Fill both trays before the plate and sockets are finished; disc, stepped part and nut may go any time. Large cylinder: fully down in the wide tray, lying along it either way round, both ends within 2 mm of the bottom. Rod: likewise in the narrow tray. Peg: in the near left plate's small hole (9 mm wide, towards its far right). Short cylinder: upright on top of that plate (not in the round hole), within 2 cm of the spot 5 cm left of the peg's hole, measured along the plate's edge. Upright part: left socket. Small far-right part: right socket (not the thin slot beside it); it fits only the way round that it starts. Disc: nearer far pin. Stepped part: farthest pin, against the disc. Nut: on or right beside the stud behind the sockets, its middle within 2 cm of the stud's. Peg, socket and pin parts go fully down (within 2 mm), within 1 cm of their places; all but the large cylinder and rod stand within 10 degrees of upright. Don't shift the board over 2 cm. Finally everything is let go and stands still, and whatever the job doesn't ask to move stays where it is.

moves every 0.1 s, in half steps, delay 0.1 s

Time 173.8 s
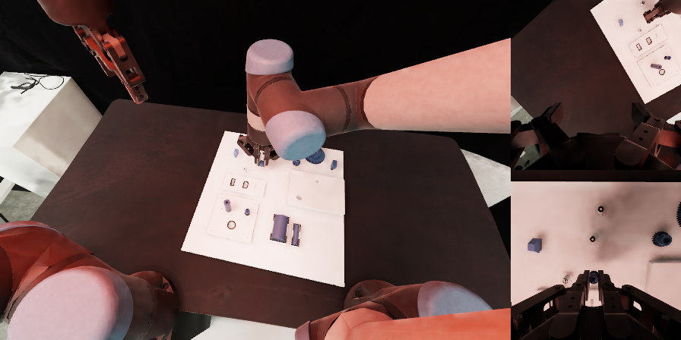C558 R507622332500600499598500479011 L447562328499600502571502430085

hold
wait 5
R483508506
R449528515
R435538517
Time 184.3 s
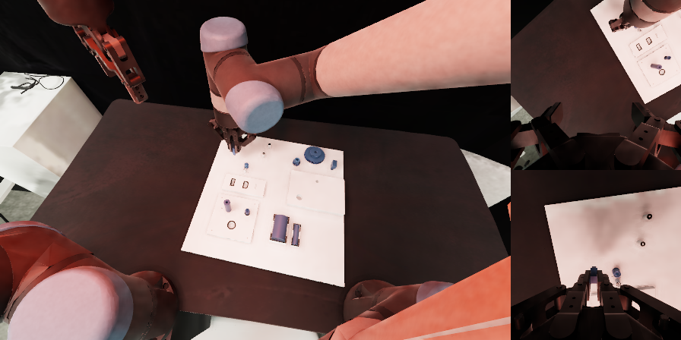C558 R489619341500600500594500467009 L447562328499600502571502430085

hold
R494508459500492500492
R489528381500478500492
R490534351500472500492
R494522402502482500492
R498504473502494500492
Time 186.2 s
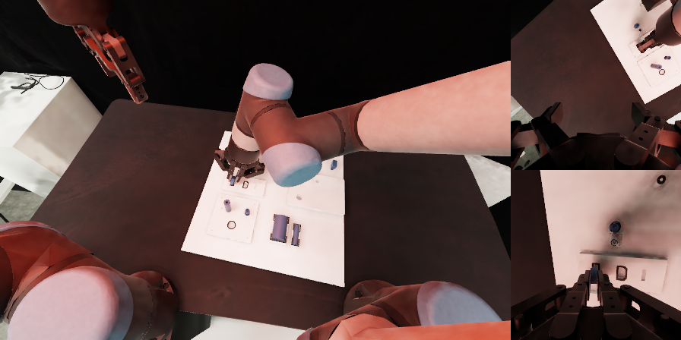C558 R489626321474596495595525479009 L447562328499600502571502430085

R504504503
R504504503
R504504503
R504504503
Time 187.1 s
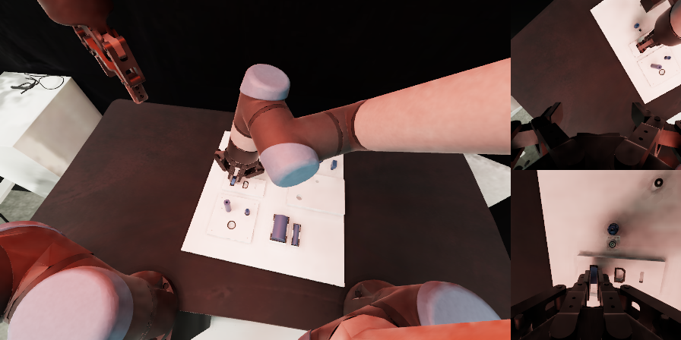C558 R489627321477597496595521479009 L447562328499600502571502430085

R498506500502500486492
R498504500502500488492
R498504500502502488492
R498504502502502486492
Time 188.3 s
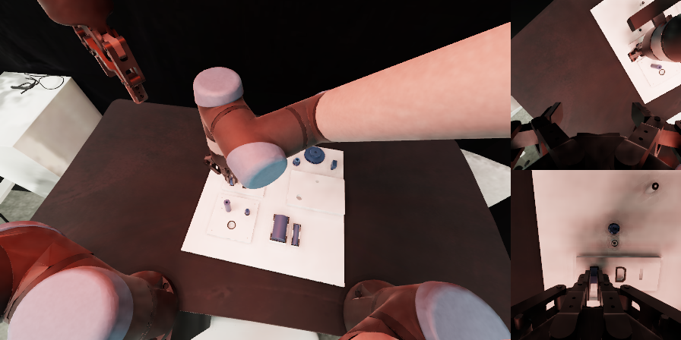C558 R488628321500600500598500479009 L447562328499600502571502430085

hold
R500502500500500500514
R500500500500500500513
R500500500500500500513
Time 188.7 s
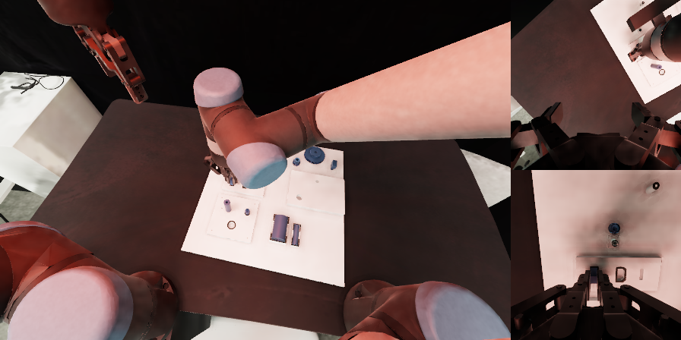C558 R488629321500600500598500479014 L447562328499600502571502430085

hold
R500494500
R500488500
R500480500
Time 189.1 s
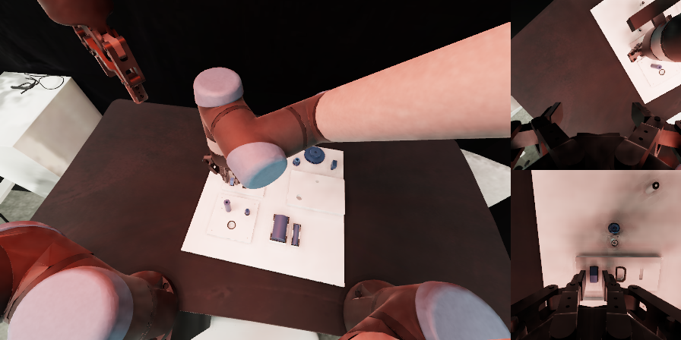C558 R488628321500600500598500479022 L447562328499600502571502430085

R500478502
R519460505500500500508
R539442510500500500508
R535452509500500500507
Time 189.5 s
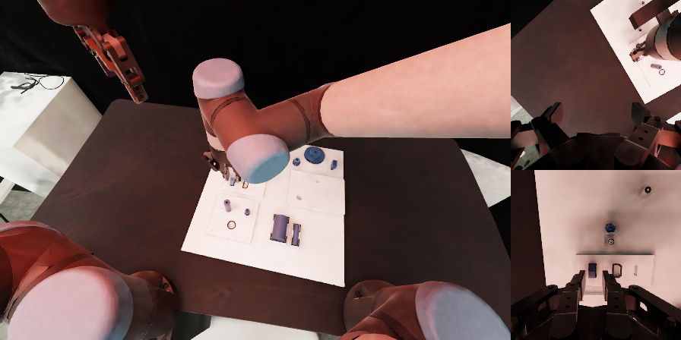C558 R490623321500600500598500480026 L447562328499600502571502430085

R516478504
hold
hold
R511498508
R539500524
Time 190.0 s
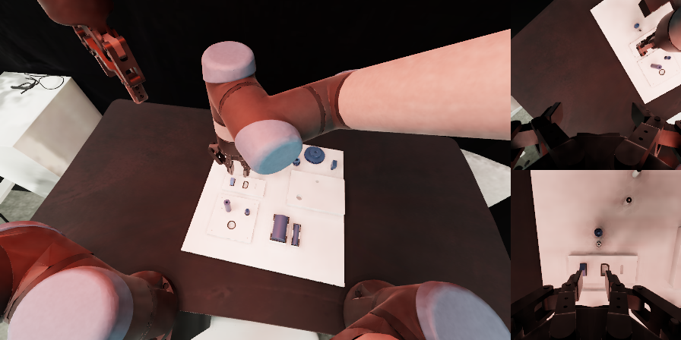C558 R493619322500600499598500480029 L447562328499600502571502430085

R583504543
R625508557502502500500
R659510562
R678512555500504500500
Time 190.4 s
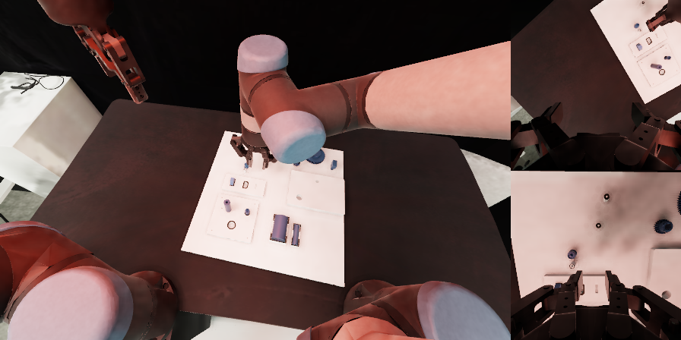C558 R512620331500600500598500479029 L447562328499600502571502430085

R688512540
R687512524500504500500
R673510508
R646510496
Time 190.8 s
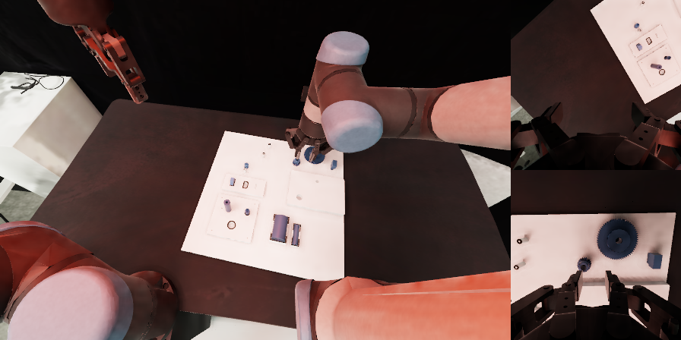C558 R542622336500600500597500477029 L447562328499600502571502430085

R613508491500502500500
R570506492
R531502497
R509500497
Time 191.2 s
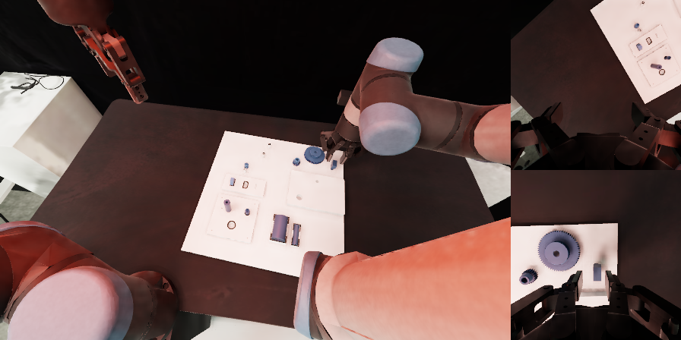C558 R561624335500600499597500476029 L447562328499600502571502430085

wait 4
R500504500
R500508500
R500512498
R500512498
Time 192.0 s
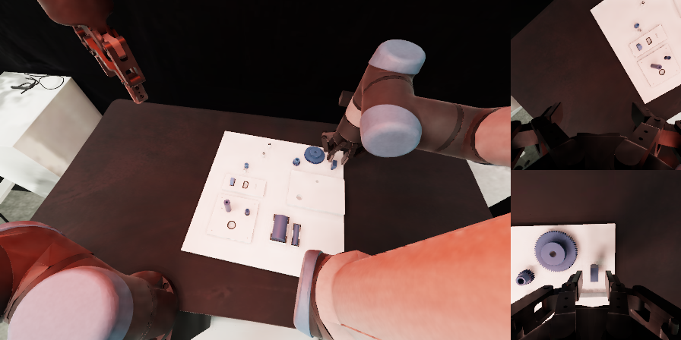C558 R561625335500600500597500476029 L447562328499600502571502430085

R500510498
R500508498
R500508498
R500510500
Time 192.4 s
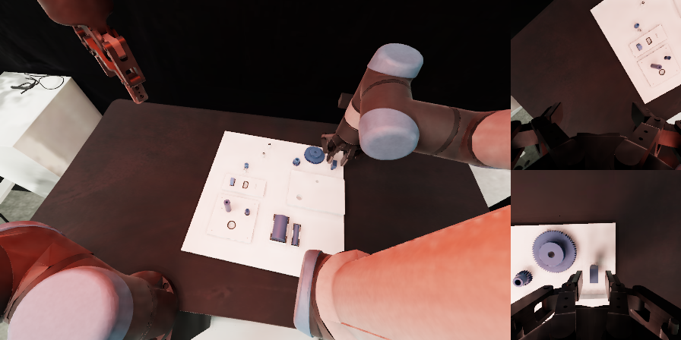C558 R561626335500600500597500476029 L447562328499600502571502430085

R500510500
R500508498
R500508498
R500508498
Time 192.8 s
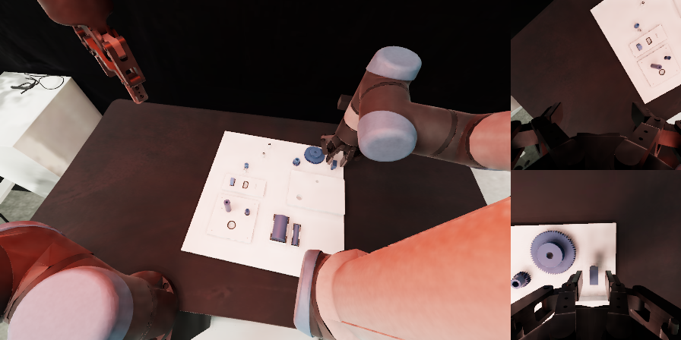C558 R561627335500600500597500476029 L447562328499600502571502430085

R500506500
R498506500
R500506500
R500508500
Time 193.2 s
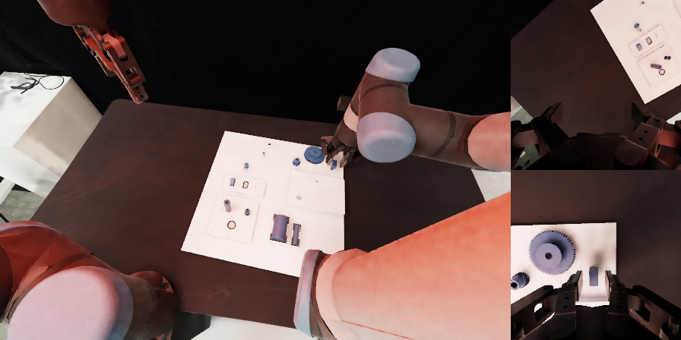C558 R561628335500600500597500476029 L447562328499600502571502430085

R500508498
R498508498
R498504498500500500471
R500502500500500500471
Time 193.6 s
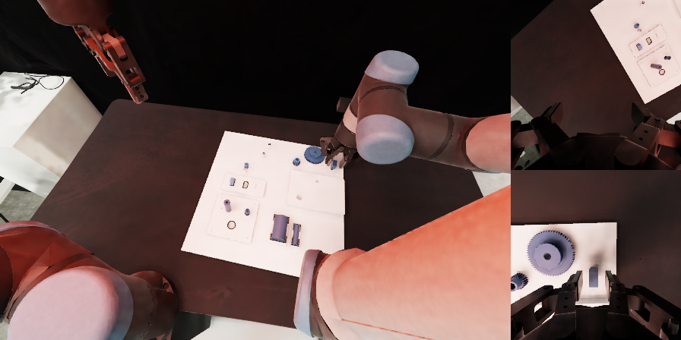C558 R561629335500600500597500476028 L447562328499600502571502430085

R500502500500500500473
R500500500500500500488
R498500500500500500489
R498500500500500500489
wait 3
R500494500
R500488502
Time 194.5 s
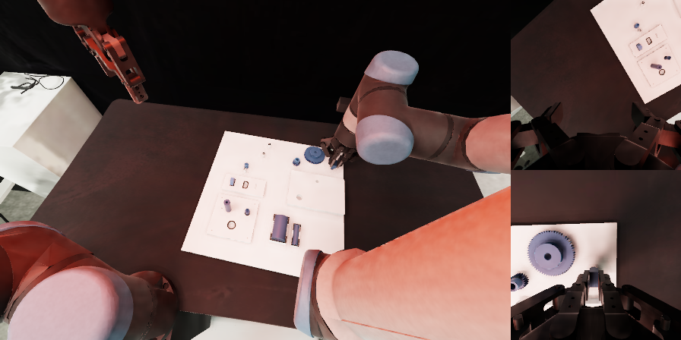C558 R561629335500600500597500476011 L447562328499600502571502430085

R500480502
R502476502
R486462498
R472448496
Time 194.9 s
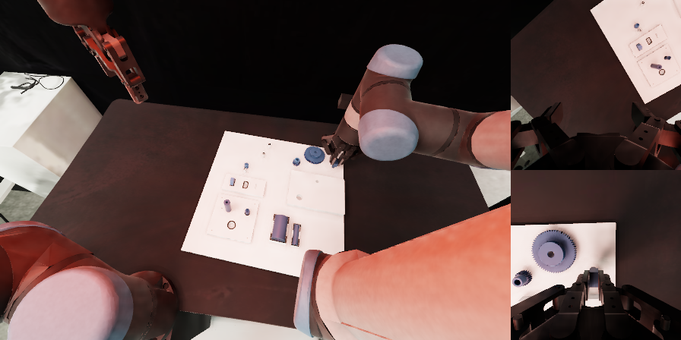C558 R561625335500600500597500476011 L447562328499600502571502430085

R459442492
R457444492
R471464494
R488482500
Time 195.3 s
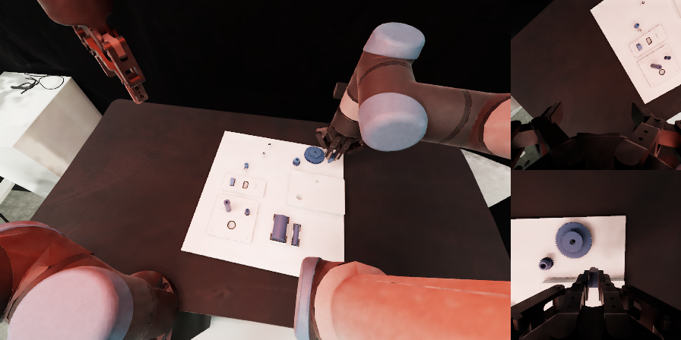C558 R554615333500600500597500476011 L447562328499600502571502430085

hold
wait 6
R488502500
R453506501
R405512500
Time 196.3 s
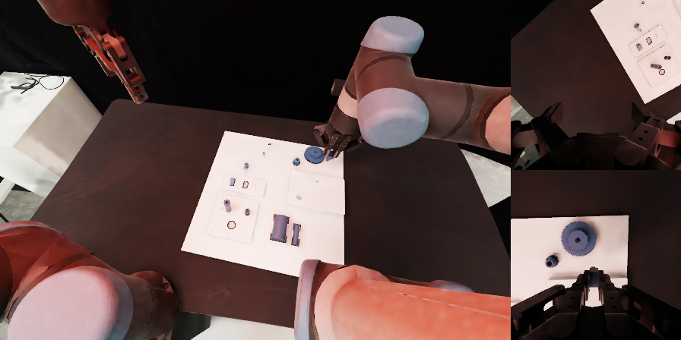C558 R552615333500600500597500476011 L447562328499600502571502430085

R361520493500498500490
R331526479500496500490
R318528463
R320528447500496500490
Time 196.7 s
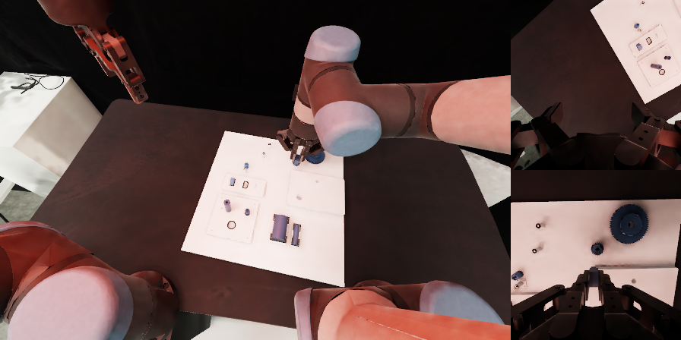C558 R527619331500600500597500477011 L447562328499600502571502430085

R337528437
R372524438
R416516455
R463508480
